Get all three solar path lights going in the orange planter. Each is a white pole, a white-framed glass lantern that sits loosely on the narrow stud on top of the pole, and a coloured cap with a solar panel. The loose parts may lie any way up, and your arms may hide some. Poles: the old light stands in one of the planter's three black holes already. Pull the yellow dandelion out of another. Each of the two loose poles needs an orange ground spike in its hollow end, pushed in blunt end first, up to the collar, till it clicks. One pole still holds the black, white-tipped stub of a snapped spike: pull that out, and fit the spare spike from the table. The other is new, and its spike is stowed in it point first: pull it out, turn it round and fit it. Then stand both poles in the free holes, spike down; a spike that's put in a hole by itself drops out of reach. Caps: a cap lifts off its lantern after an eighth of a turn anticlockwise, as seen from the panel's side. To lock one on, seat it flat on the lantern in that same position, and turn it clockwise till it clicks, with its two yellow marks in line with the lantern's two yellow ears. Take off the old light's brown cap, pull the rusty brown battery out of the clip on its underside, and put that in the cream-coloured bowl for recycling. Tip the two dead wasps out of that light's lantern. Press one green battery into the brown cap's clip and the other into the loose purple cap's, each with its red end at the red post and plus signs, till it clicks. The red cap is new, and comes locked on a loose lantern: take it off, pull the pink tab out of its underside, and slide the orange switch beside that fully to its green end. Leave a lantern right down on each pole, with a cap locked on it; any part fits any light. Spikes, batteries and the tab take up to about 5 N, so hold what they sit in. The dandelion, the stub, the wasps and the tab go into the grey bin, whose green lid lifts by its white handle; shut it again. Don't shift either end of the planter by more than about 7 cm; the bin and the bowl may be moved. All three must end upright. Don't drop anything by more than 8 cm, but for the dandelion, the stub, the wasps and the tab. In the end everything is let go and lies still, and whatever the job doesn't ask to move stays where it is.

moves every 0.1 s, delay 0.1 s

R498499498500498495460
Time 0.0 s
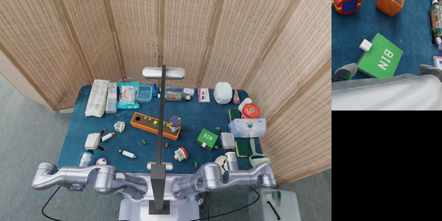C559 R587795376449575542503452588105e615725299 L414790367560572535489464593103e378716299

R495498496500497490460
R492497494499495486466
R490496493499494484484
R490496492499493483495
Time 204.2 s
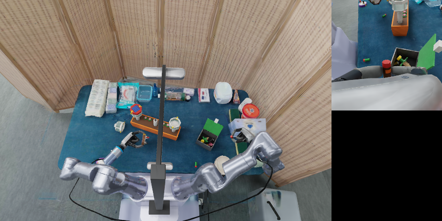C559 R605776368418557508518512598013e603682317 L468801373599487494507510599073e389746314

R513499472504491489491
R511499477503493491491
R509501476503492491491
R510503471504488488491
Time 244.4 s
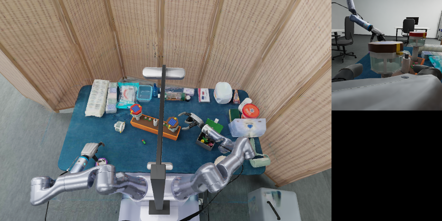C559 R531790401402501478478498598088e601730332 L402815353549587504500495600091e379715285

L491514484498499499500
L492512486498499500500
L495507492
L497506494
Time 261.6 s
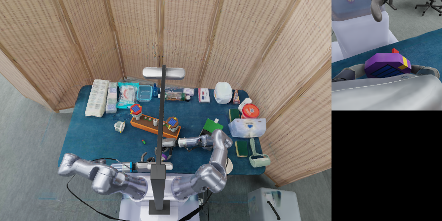C559 R501824355465549420409501540073e578738348 L485806348535550580592500460091e389742318

R500500500500500501460
R501500499500500500460
hold
hold
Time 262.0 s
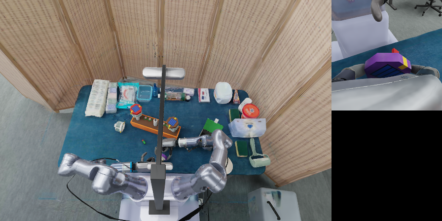C559 R501824355465550420408500540073e578739348 L485806348535550580592500460091e389742318

hold
hold
R500494500 L496501507495497500460
R500488500 L492502514490493499460
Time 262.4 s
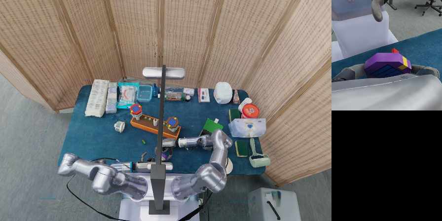C559 R501824355465550420408500540073e578738348 L485807348534551579592499461083e388741318

R499486501 L489502521487491499460
R498487501 L489502524486490498478
R499490501 L488501526486490498492
R499492501 L488502525485489498500
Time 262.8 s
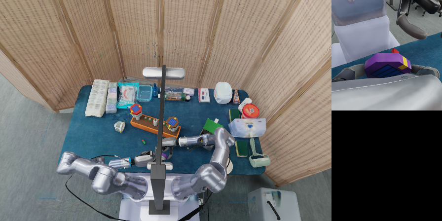C559 R501820355465549420408501540073e580734349 L481808356525566571596490474029e388739319

R499493501 L488502525485489499500
R498492501 L489503524485490498500
R500494501 L490504523485490498500
R503496501501499501490 L490506522486490499500
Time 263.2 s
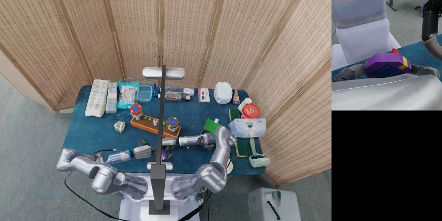C559 R501817355465549420408501540073e581731349 L476810365518581556598483493029e388735322

R502498501 L491507520486490499500
L491507518485490498500
L492509517485489498500
L492510518485489499500
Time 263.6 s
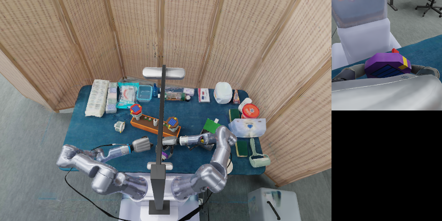C559 R502817355466550421408500540073e581731349 L472814372513592538597481512029e389733326

L493510516484490499500
L493509516485490499500
L493509515486490499500
L494509514485490499500
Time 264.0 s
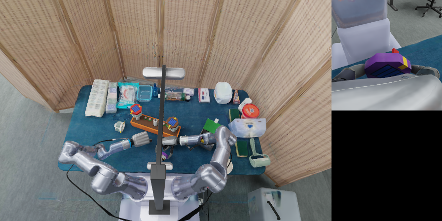C559 R502817355466550420408500540073e581731349 L469818377511598516593484532029e391731330

L496505509492494499500
L497504508493495500500
L497506507489493499500
L498504506493495500500
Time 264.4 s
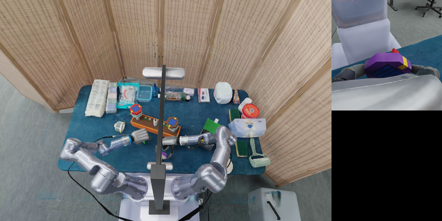C559 R502817355466550420408500540073e581731349 L468821380512599501589489544029e392729333

L498503505494496500500
L499504505492494499500
L498502505496496500500
L499503504495496499500
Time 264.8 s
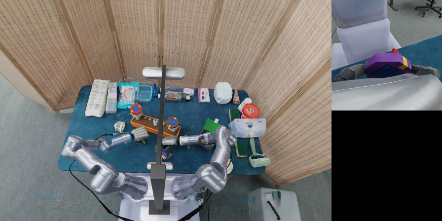C559 R502817355466550420408500540073e581731349 L467823382513599492585493551029e394728335

L500503504492495499500
L498505505491495500500
L498505504491495499500
L497503504496497500500
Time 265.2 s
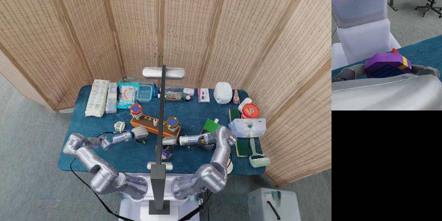C559 R502817355466550420408500540073e581731349 L467824383516597481581498558029e396727338

L498501502
hold
hold
hold
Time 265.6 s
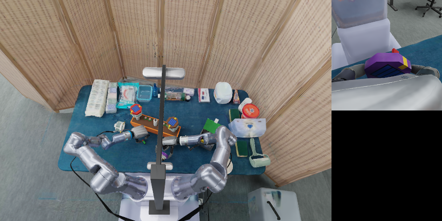C559 R502817355466550420408500540073e581731349 L466825384516596479580500559029e396727339

hold
L501505501
L501510500
L502512498
L501511497
L501508498
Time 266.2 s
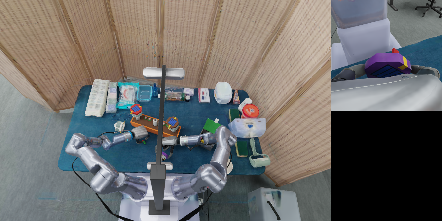C559 R502817355466550420408500540073e581731349 L467828384516596479580499560029e397730339

L500507498
L501507498
L501507498
L501507498
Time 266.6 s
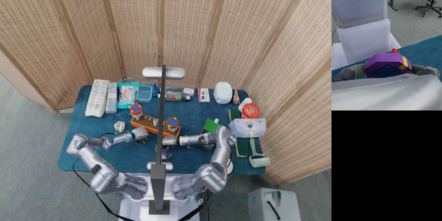C559 R502817355466550420408500540073e581731349 L467831383516596479580499560029e398732339

L501507498
L500505498
L500502499
hold
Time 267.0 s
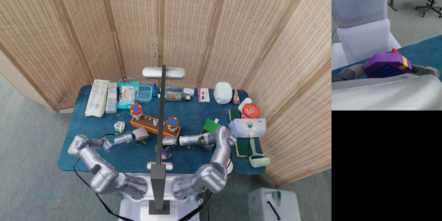C559 R502817355466550420408500540073e581731349 L467833383516597479580499560029e399733338

hold
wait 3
L500501499499500499473
L500501499499500499473
L500500500500500500493
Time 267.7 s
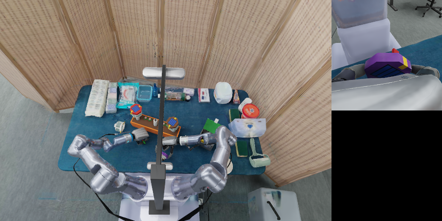C559 R502817355466550420408500540073e581731349 L467833383517596478580499560013e399733339

L501500500500500501493
L501500500500500500493
hold
hold
